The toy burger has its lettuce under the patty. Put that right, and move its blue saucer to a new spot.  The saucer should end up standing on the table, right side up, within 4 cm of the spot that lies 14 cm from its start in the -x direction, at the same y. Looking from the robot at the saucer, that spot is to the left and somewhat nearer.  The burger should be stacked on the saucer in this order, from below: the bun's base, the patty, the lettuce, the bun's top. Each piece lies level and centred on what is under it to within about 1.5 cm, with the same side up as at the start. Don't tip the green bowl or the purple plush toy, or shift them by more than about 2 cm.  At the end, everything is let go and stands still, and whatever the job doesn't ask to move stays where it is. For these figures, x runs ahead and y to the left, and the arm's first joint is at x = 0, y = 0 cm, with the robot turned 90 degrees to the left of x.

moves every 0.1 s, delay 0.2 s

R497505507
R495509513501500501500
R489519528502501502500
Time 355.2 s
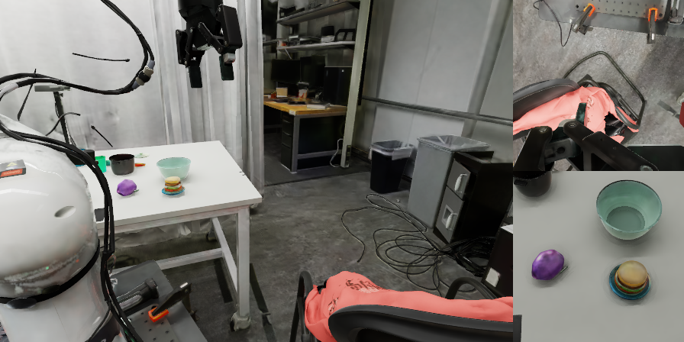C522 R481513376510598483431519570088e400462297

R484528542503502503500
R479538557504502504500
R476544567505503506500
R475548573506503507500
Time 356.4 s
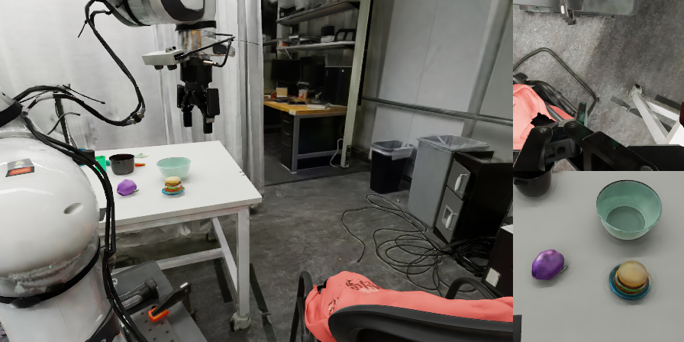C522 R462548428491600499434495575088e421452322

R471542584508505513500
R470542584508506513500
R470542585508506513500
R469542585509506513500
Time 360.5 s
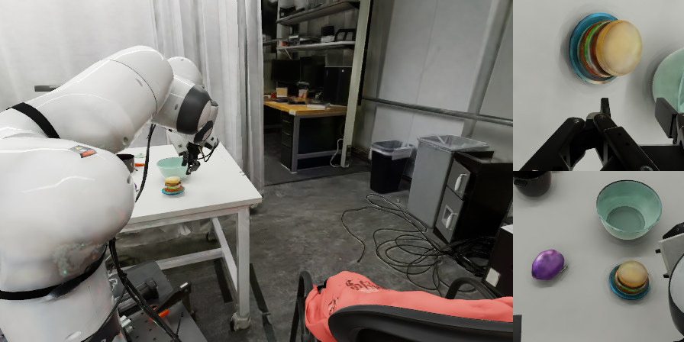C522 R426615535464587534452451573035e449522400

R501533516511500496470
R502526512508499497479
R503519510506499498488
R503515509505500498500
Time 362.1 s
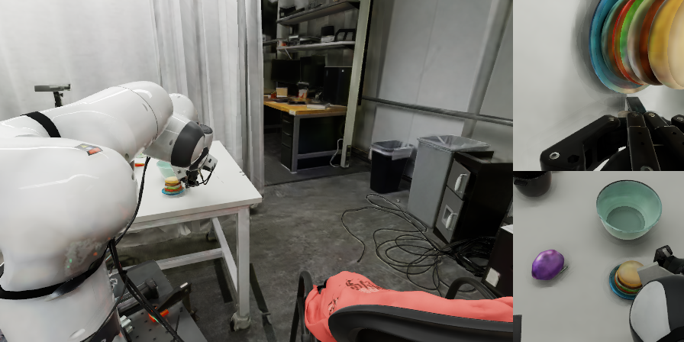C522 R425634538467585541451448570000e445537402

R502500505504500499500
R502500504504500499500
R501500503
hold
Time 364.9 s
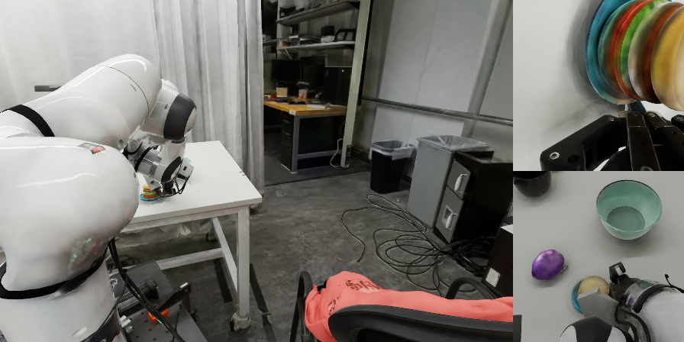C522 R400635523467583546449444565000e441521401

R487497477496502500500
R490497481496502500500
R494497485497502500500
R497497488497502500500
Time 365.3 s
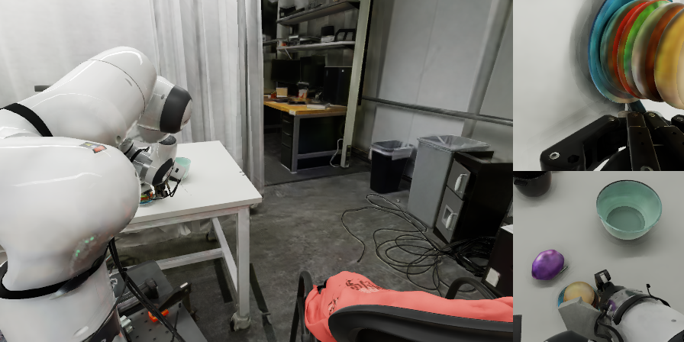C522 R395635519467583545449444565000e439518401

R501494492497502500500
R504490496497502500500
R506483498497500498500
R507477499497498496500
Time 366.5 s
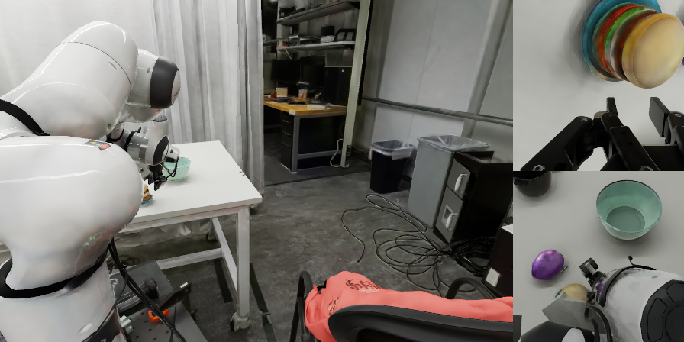C522 R394622517475590534423460550046e434506398

R494483490496479481534
R493485489496479481525
R491489487496479481516
R491492488496480482508
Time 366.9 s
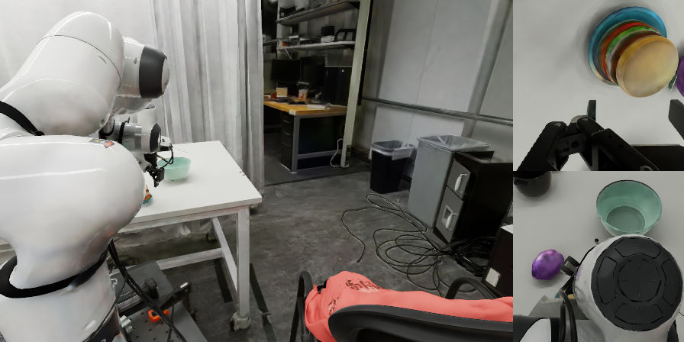C522 R390617514485595527407477529084e428502396

R495494490497485485500
R497496492497488487500
R500497494498490489500
R501497494498492490500
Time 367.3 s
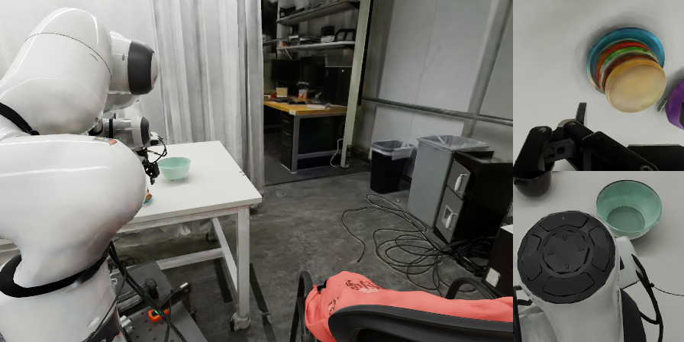C522 R385617510492597523402489514088e424501395

R502496496498493491500
R501497496498494491500
R500497496498494492500
R500498496498495493500
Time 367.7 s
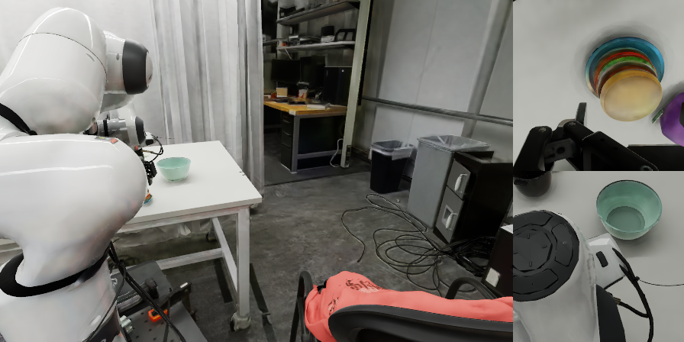C522 R384618509496597523401494508088e421501395

R502497498498497494500
R505497499498498495500
R506496501498499495500
R507496501499500496500
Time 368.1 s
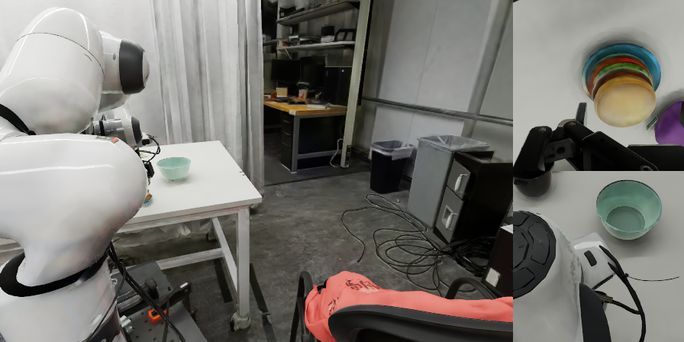C522 R382619508498598522400497504088e420501395

R506496502499500496500
R505496501499500496500
R504496501499500497500
R502497501
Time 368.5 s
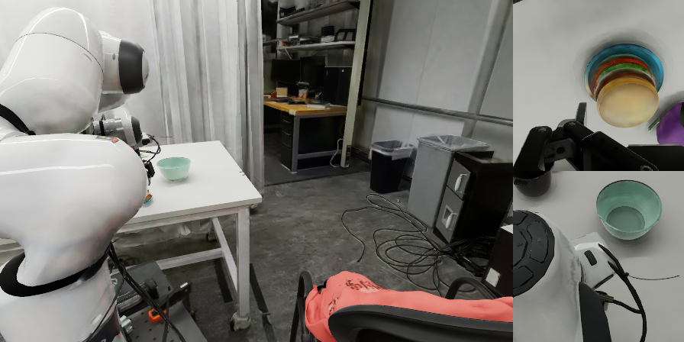C522 R384618508500598521400499503088e420501395

R501498501
hold
hold
hold
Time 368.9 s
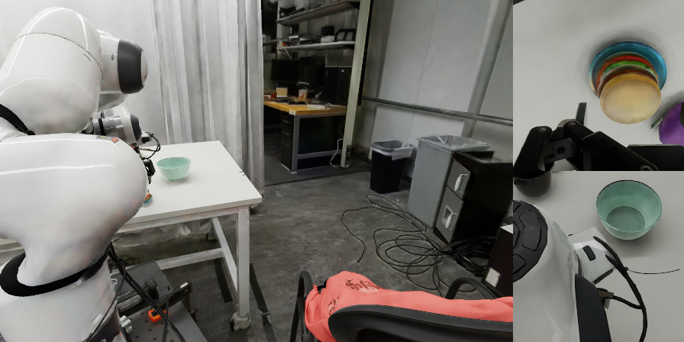C522 R384617508501598521400500503088e419501395

hold
R499504501
R498508502
R498516503
R497523504
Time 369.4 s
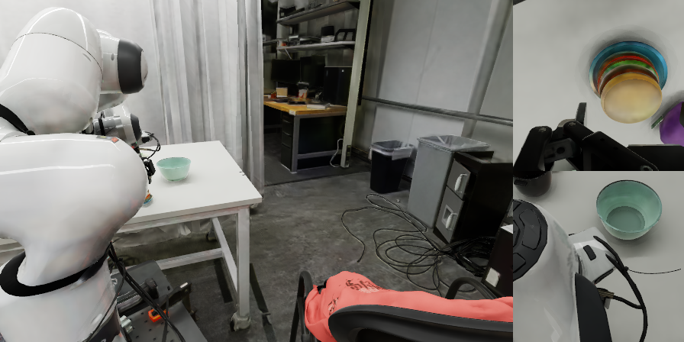C522 R384618508501598520400500504088e419502395

R497527505
R497527506
R497523507
R497516508
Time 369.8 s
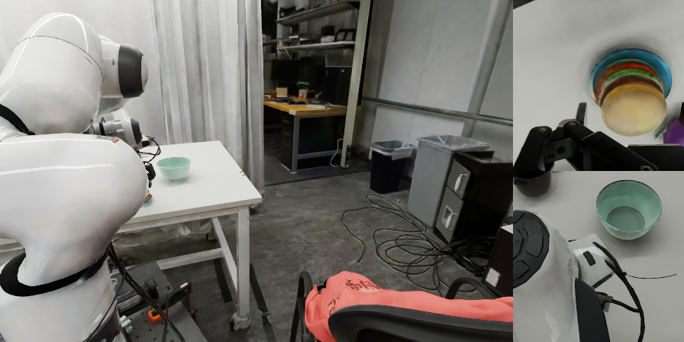C522 R384623507502598519400501504088e419504396

R496513509
R496511509503500501500
R496512508503500501500
R496511507503500502500
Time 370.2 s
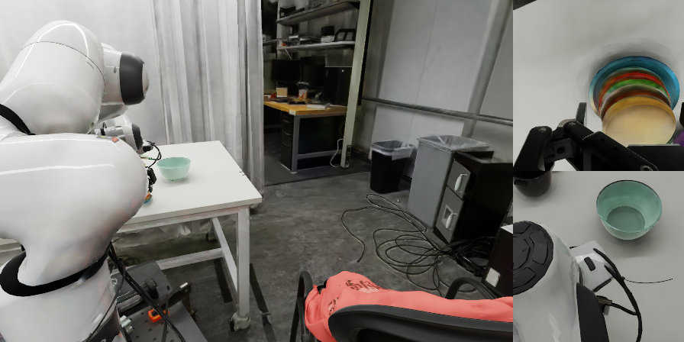C522 R384627507502598518400502504088e418507397

R496511507503500502500
R496511508503500502500
R497510508503500502500
R496509508503500502500
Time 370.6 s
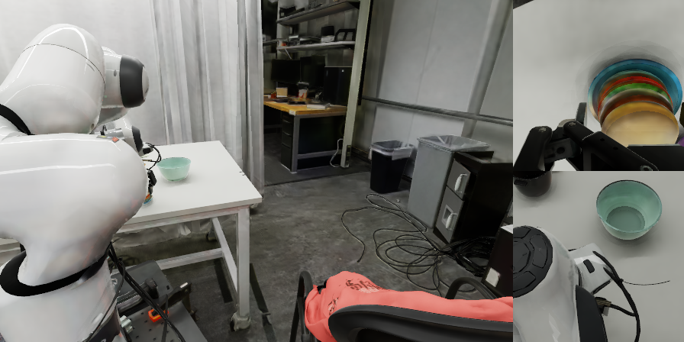C522 R384629507503598518400502504088e418509397

R496507508503500502500
R496505508503500502500
R496504508503500502500
R496504507503500502500
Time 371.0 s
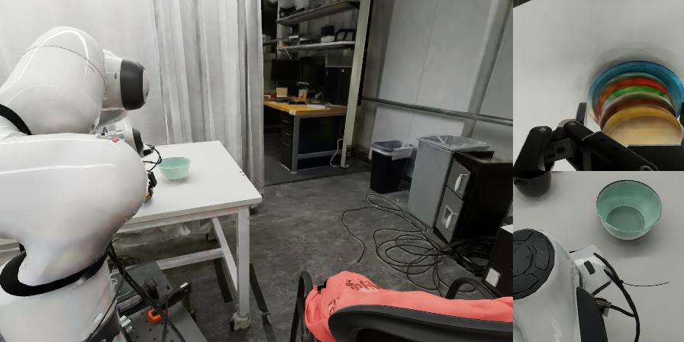C522 R384630507503598518400502504088e418510398

R497504507503500502500
R497504505
R499503504
R499502502
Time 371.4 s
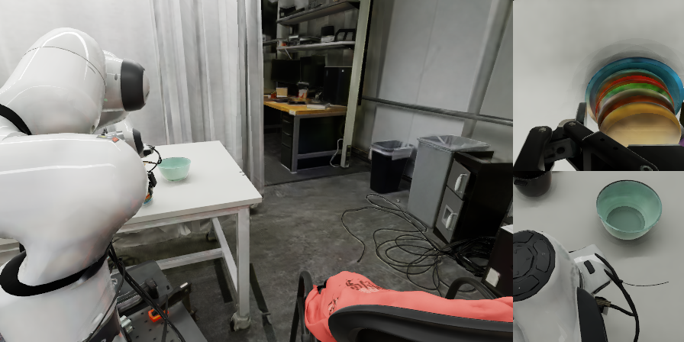C522 R384631509501598520400501504088e418511398

hold
hold
hold
hold
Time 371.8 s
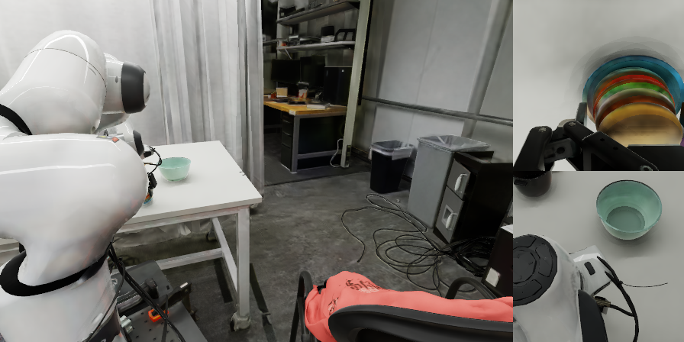C522 R383631509501598521400500504088e418512398

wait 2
R501499499499500500466
R501499499499500500466
R501499499499500500469
R501499499499500500478
R501500498499500500481
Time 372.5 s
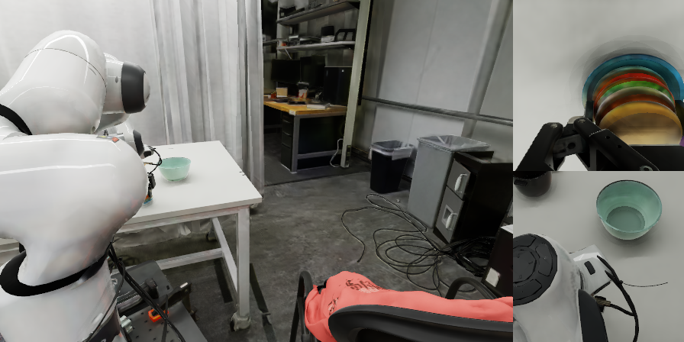C522 R383631510501598521400500504074e418512398

R501500498499500500481
R501500498499500500481
R501500498
R501500498
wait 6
R500496499
R500491499
R509488501
R516485502
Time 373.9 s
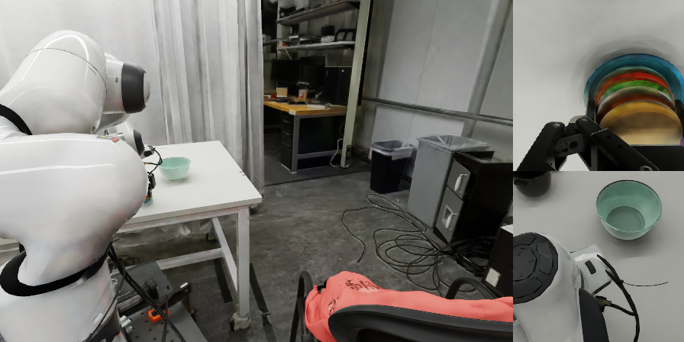C522 R384631509501598520400501505074e419511398

R529486505
R538488505
R544492504
R545495503
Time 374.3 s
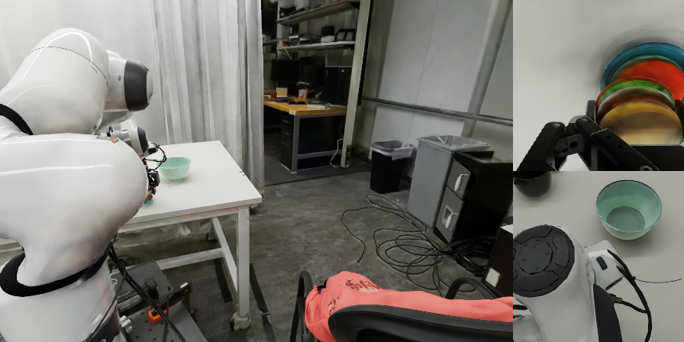C522 R391628512502598521400501506074e422510398

R538496501
R533499501
R526502501
R520503501
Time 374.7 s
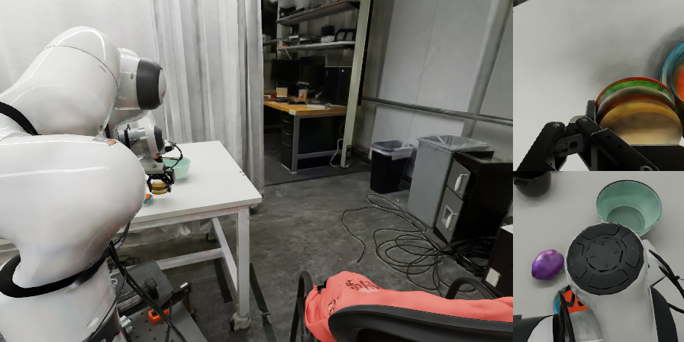C522 R406629514503598520400502506074e428510399

R513507501
R508510501
R504512501502498502490
R500512502502498502490
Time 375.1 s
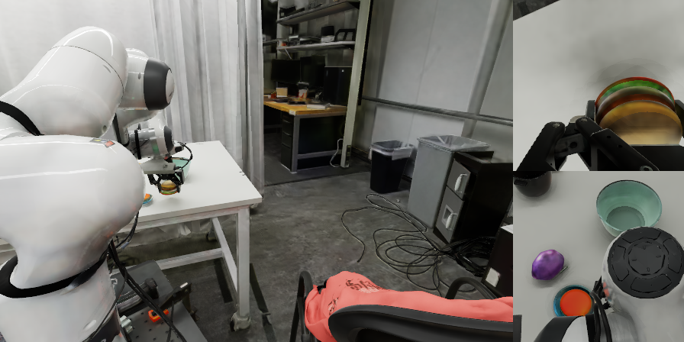C522 R414630514503598519400502506074e431510399

R497511503502498502490
R496511505503498502490
R496510506503498502490
R496510508504499502490
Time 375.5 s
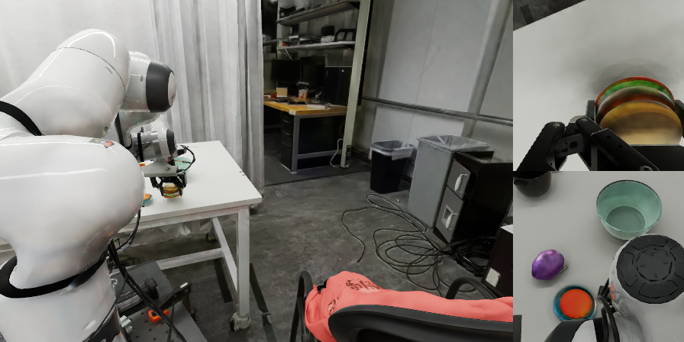C522 R415633512503598517400502505074e432511400

R496509509504499502490
R496508509504499502490
R496507510504499502490
R496505510504499502490
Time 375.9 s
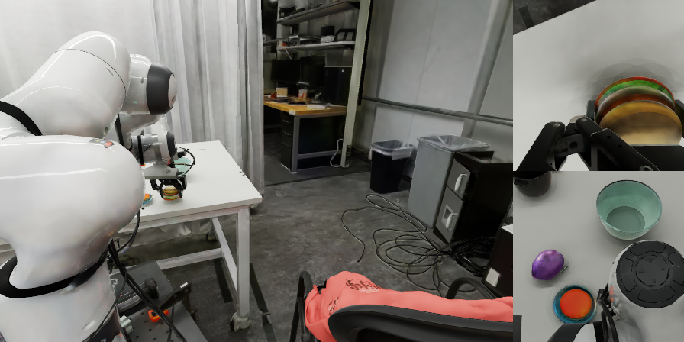C522 R415635512503599517400502505074e432512400

R496503511504499502490
R496502511504499502490
R496502510504499502490
R496502510504499502490
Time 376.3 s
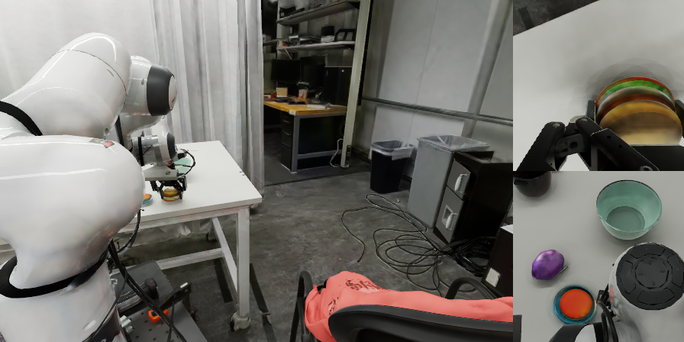C522 R415636512503598517400502505074e432513400

R497503508503499502490
R498502505
R499501503
hold
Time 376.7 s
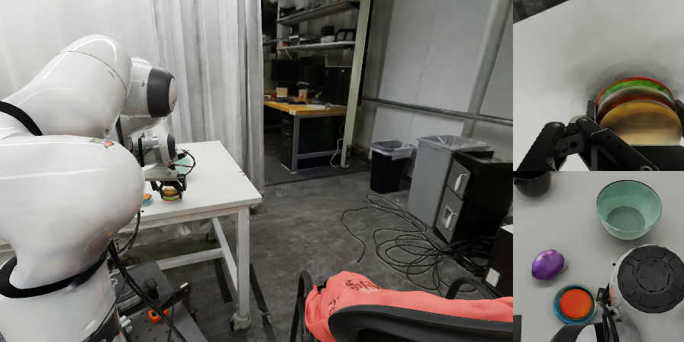C522 R414636514501598520400500504074e432514400

hold
hold
hold
R500500499500500500515
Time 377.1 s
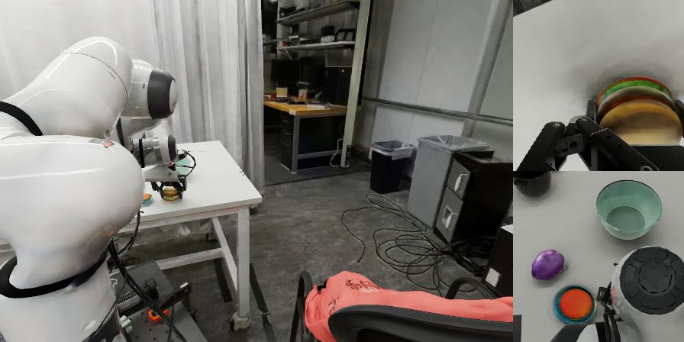C522 R414636514501598521400500504074e432515400

R500500499500500500515
R500500499500500500515
R500500499500500500508
hold
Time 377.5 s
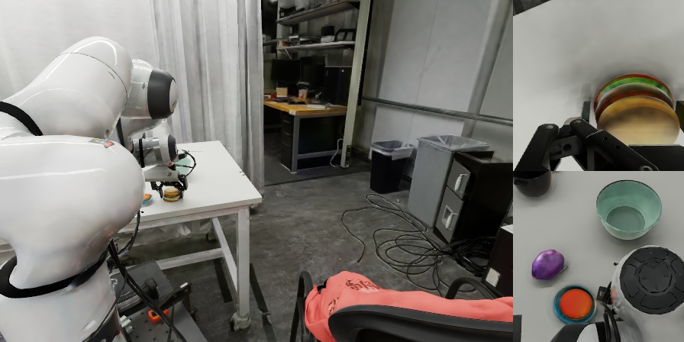C522 R414636514501598521400500504088e432515400

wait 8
R500497498
R500495498
R501493498
R501492497
R501491497
R501491497
R501491496
